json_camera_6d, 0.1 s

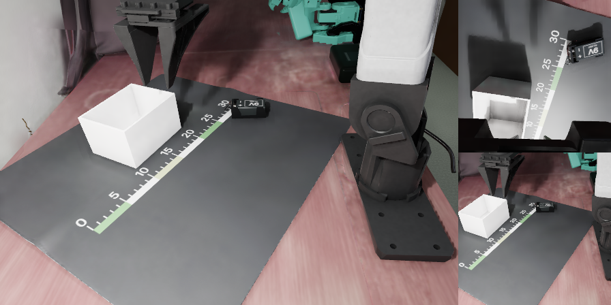R -94 -98 428, 6 78 63, 93 18 -32, 33. Camera 294, -7 -78 -62
{"arm": {"position": [-0.094, -0.098, 0.428], "rotation": [0.357, -0.605, 0.712, 0.932, 0.178, -0.317], "gripper": 0.033}}

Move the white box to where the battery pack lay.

{"arm": {"position": [-0.107, -0.092, 0.423], "rotation": [0.488, -0.566, 0.665, 0.870, 0.249, -0.426], "gripper": 0.035}}
